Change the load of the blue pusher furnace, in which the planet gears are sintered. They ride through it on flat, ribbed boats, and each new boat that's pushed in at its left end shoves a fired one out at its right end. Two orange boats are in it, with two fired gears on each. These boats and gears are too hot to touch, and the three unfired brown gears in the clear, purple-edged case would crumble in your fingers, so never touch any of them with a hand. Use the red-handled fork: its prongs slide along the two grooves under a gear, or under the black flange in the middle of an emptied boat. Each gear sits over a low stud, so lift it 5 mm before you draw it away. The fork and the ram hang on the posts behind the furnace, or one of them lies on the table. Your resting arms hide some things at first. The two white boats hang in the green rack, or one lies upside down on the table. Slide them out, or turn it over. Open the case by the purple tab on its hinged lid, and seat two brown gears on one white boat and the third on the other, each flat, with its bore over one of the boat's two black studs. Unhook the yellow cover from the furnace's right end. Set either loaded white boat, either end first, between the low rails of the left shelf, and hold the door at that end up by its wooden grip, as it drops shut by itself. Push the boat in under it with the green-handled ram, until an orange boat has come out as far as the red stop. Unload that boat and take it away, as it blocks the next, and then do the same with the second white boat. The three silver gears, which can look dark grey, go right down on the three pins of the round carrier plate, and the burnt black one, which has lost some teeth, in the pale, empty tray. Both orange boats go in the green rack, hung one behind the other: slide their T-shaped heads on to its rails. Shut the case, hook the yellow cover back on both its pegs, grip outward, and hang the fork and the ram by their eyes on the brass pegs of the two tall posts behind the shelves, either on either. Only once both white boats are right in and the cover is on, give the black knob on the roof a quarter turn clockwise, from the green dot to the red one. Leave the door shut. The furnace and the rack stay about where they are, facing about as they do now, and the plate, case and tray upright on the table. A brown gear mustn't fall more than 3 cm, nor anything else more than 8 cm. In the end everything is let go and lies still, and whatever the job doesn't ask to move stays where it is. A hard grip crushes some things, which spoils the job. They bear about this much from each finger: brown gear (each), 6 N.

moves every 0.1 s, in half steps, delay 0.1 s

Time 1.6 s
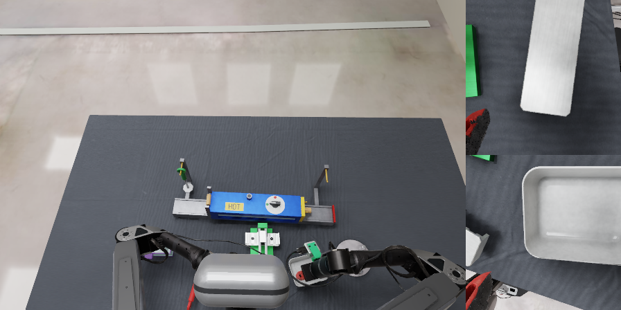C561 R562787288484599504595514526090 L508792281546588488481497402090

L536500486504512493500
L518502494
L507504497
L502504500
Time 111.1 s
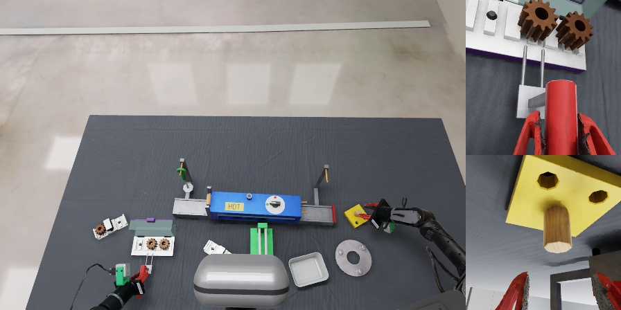C561 R622799349455582536437500422042 L415795291530569565592462498019

L501506502
L501508502
L501506502500500502490
L501506502
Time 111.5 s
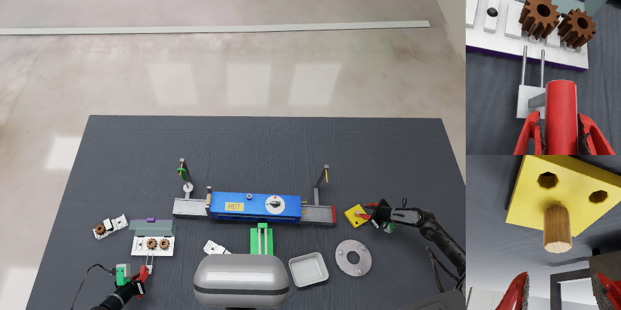C561 R622799349455582536437500422042 L415796291530570565593462498019

L501504504
L503504505
L501504504
L503502505
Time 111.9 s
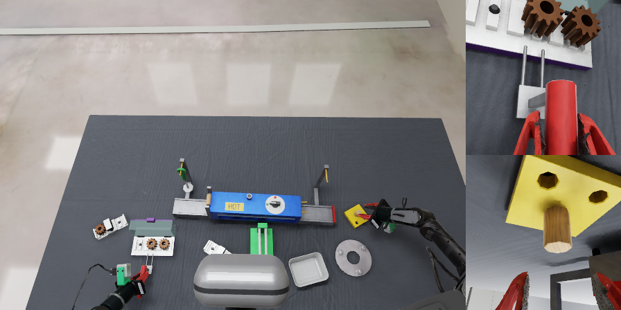C561 R622799349455582536437500422042 L415797291529570565593463499019

L503500507
L502500509
L502500509
L502500509
